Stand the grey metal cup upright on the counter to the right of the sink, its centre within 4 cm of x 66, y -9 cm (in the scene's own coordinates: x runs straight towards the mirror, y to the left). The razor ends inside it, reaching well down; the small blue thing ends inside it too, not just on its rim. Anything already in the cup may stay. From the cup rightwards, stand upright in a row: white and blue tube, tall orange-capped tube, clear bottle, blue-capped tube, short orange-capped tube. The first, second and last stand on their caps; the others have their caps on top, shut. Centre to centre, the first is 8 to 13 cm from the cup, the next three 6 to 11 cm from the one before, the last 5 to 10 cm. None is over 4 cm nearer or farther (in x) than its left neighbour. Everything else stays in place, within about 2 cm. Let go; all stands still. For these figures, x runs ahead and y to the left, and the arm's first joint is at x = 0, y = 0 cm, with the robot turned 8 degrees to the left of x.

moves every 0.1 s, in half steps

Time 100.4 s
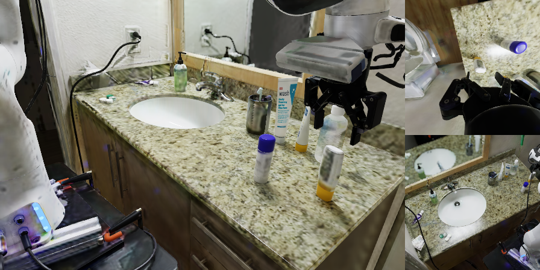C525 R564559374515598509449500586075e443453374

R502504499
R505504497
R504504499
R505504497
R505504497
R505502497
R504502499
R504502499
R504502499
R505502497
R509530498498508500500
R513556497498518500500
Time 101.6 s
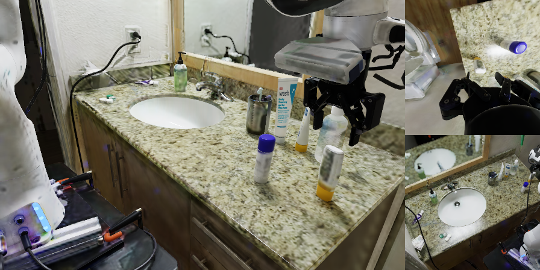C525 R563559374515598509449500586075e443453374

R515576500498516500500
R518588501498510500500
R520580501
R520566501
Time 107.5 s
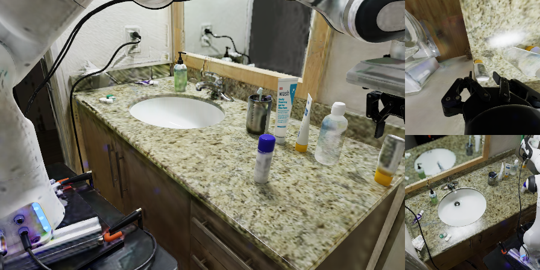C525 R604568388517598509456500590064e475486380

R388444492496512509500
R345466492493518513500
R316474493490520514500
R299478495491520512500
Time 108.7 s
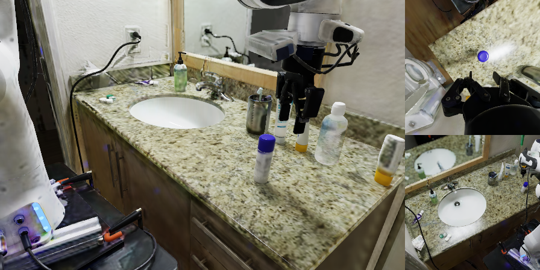C525 R545561389499600500481500598064e437451377

R403496490498508500500
R432496491499506498500
R455498491
R469498490
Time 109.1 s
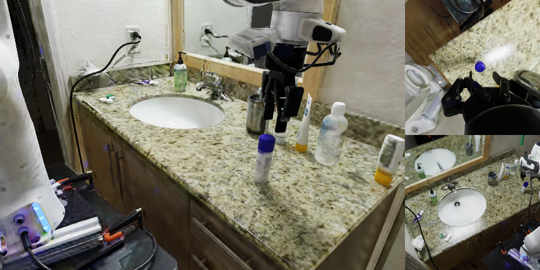C525 R537560390498600501484499599064e431448374

R478500490
R480500491
R482498491
R482498491
R482498489
R482498489
R482498489
R482496489
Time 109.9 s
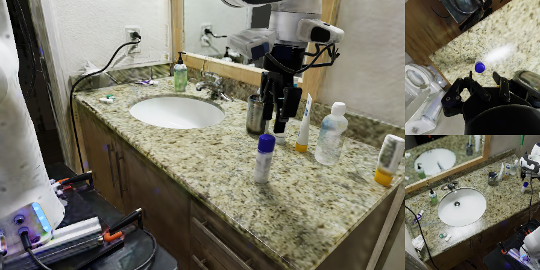C525 R537561389498600500484499599064e430448374

R484496490
R483496494
R487498495
R487498495
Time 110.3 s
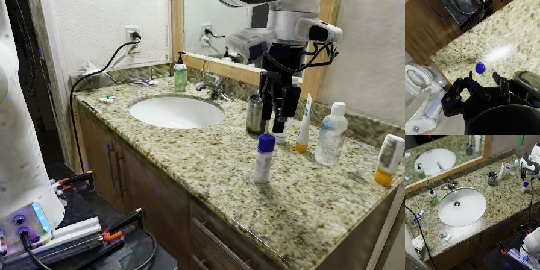C525 R536560389499600500484500599064e430448374

R489500495
R489498495
R489498495
R489498495
R489498493
R489498493
R489498495
R491498496
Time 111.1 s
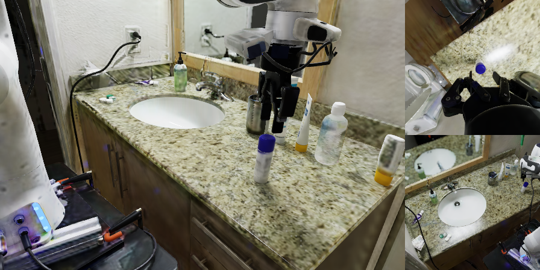C525 R536560389499600500484500599064e429447373

R493500496
R493500496
R493500496
R491530496
R491558496
R491582496
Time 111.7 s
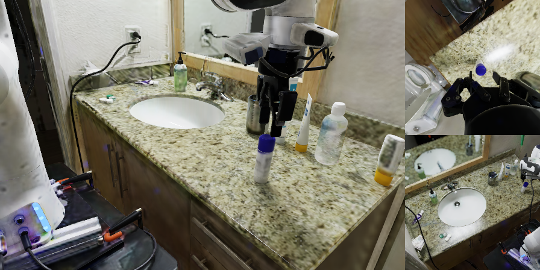C525 R535564388500600500484500599064e429448374

R493594496
R496584499
R500570502
R503552505
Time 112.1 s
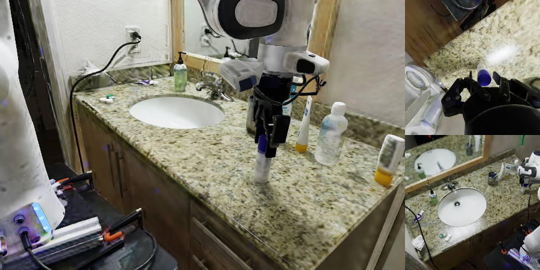C525 R534575388500600498485502599064e433449376

R503538505
R503524505502496499460
R501516504504496499460
R501510504504496501460
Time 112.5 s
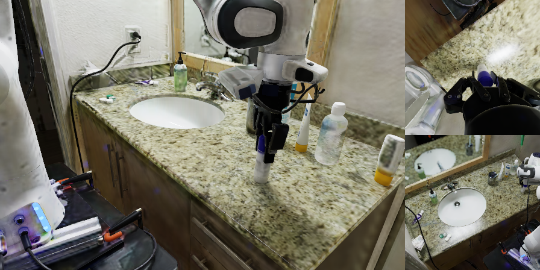C525 R534578388500600498485502599045e435450377

R499508504504498501460
R501508502504498501460
R500508502504498501463
R500508502504498501463
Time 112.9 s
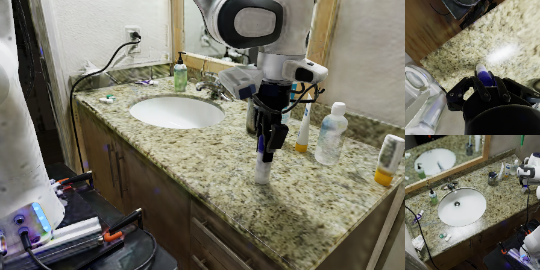C525 R534578388500600498485502599037e435450377

R500508502504498501463
R500508502
R500508502
R500508500
R500508500
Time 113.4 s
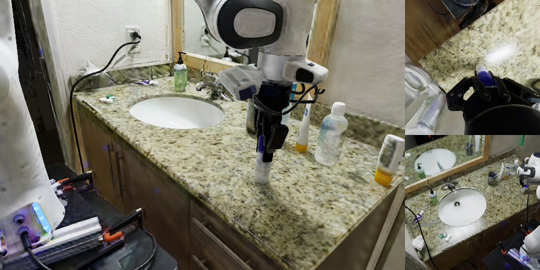C525 R534578388500600500484500599037e435450377

R504482501
R508458502498502500490
R535432507498508500490
R563408512498514501490
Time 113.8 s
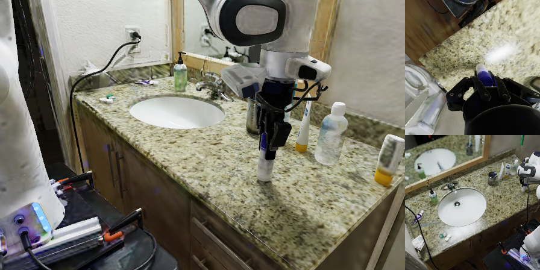C525 R535577388501600500484500599037e435450377

R591392515498520501490
R613388518497526503490
R627398522497528503490
R635408522497528505490
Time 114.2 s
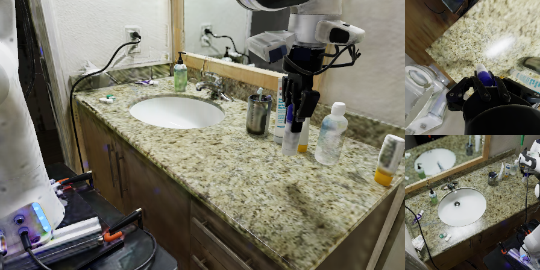C525 R551560392502600501495499600037e440452379

R641418521497528505490
R645422520496530507490
R648428519494530507490
R652434520495530505490
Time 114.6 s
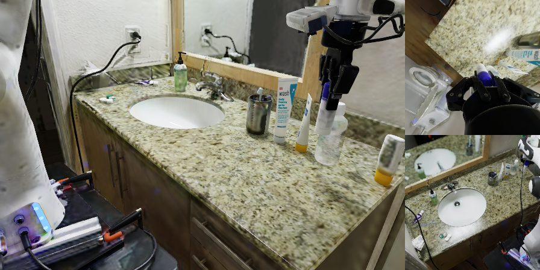C525 R570549395502600502507498600037e453461384

R644456520495526505490
R631476519495524505490
R610508515495522505490
R596530514495520503490
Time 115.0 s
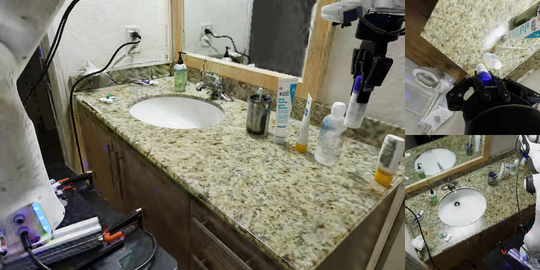C525 R585547398500600501516499599037e467475386

R572560510498522501490
R552584507498524501490
R530600503498526501490
R522602502498526500490
